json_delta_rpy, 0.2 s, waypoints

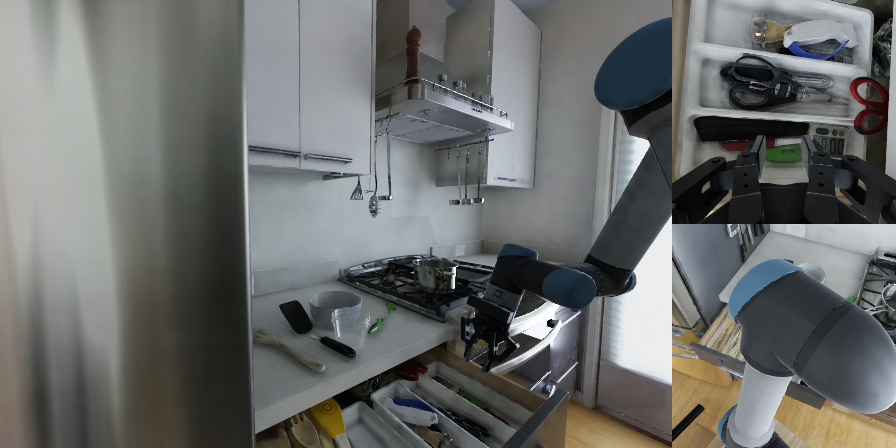R 429 160 -11, 11 29 -95, 92 33 21, 34. Camera -65 718 379, 94 -34 -7, -34 -94 0

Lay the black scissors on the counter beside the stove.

{"arm": {"position": {"x": -59.9, "y": 53.1, "z": -46.5}, "rotation": {"roll": 2.7, "pitch": 10.9, "yaw": -7.6}}}
